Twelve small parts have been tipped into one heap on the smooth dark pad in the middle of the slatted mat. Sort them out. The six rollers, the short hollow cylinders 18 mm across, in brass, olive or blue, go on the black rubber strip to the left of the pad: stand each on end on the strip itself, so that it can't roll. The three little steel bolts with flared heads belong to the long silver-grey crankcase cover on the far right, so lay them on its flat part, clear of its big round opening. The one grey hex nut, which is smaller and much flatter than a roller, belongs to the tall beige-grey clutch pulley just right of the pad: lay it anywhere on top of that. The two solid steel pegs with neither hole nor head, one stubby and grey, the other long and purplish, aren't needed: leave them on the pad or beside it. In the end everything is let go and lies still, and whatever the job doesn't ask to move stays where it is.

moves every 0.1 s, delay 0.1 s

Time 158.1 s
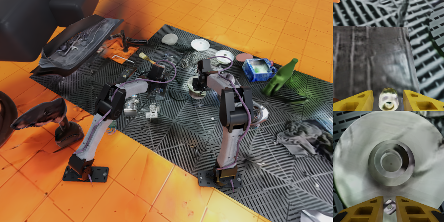C558 R548699415499586551600501500012 L494712438531566569595484473029

hold
hold
hold
hold
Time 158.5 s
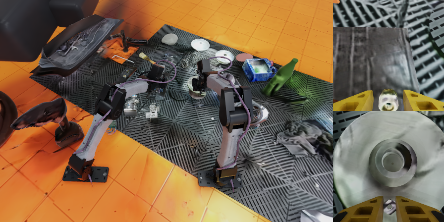C558 R548700415499586551600501500012 L494712438531566569595484473029

R501499499500500499514 L500501499499500501482
R501500500500500499509 L500501499499500501482
R501499499 L500501498499500501491
L499501498499500501495
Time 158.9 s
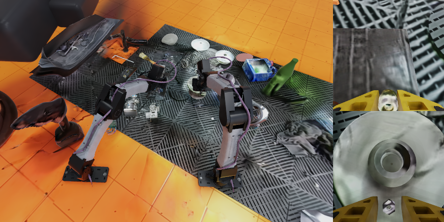C558 R548700415500586551600501499022 L494712438531566569595484472017

R500489497 L498494496499500501495
R500480495 L498487494499500501495
R499469492 L497480492499500501505
R498458492 L496472490
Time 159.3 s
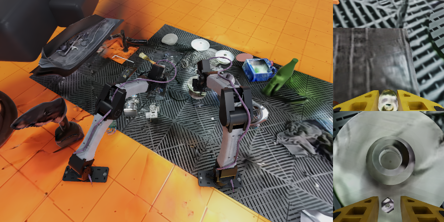C558 R549700414500587549600500499021 L494712438531566569595484472017

R483456500505502500500 L486467491497499502500
R469460506508505500500 L477461493496497503500
R466472507507506500500 L476460496497497502500
R466484508505507500500 L465462501497496502500
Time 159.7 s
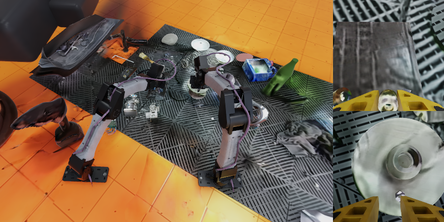C558 R542692415501585552600500498021 L491710435528570565596486474017

R471492511505509499500 L458465504496495503500
R474500513504510499500 L455468504495495504500
R473508514503510499500 L453470504495495504500
R470509515504510499500 L455470503495495504500
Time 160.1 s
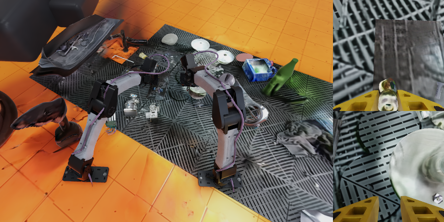C558 R530691417504583556600500494021 L478707437521576561597489480017

R471506516505510499500 L458469502495496504500
R471505516505510499500 L458469503495496504500
R471505516506511499500 L457470503495496504500
R473506516505511499500 L456475502495496504500
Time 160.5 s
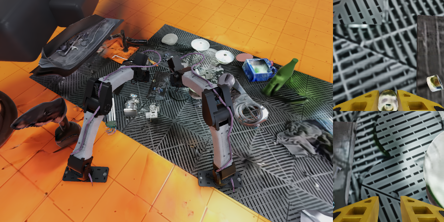C558 R518695421508580559599500487021 L464705438513582556599493486017

R475509513504510498500 L455481501494496504500
R477511513503510498500 L454486500493496505500
R480511511503510497500 L457488500493496505500
R483510510503509497500 L459494500492496505500
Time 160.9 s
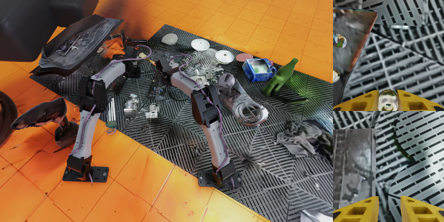C558 R507698426512577563598501480021 L450701440507585552600496492017

R488509507502508497500 L463504498491497506500
R492507505501507497500 L467513496490497506500
R496505505501506498500 L471516493490498506500
R499504503500505498500 L478512493492498505500
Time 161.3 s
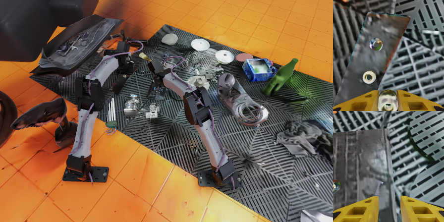C558 R500701429516575564597501475021 L439700442502588548600500496017

R500506502500504497500 L482508494493498504500
R499506502500504497500 L485505496495498503500
R498507502500504497500 L486505497496498503500
R498507502500503497500 L486507496496498503500
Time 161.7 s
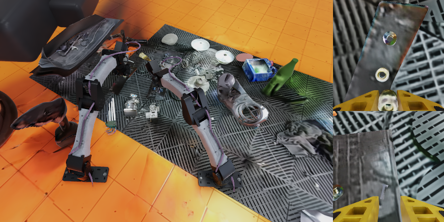C558 R499703430518574565596501472021 L434702442500590543600501497017

R499507501500503497500 L486507497496498503500
R500506501500503498500 L486507498496498503500
R500506502500503498500 L487506498497498503500
R501504501500503498500 L489505497497498503500
